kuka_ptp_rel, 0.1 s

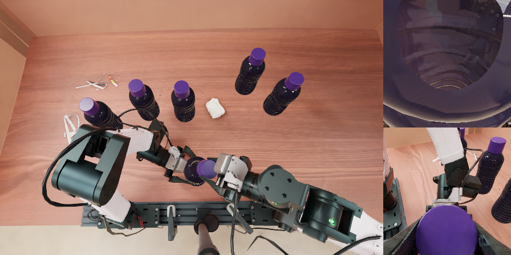R joints 64 36 36 -23 -1 -1, 120 -5 266, 39 83 -40, 90 -43 1, 46. L joints -20 106 37 -40 76 109, 135 29 85, -40 -89 -22, -91 40 1, 76. Camera 58 28 787, 31 1 -95, -2 -100 -2

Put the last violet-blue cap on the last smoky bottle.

R: PTP_REL {A1 0.12, A2 0.63, A3 -0.43, A4 1.53, A5 0.11, A6 0.18}
R: GRIP(41.0)
L: GRIP(69.7)
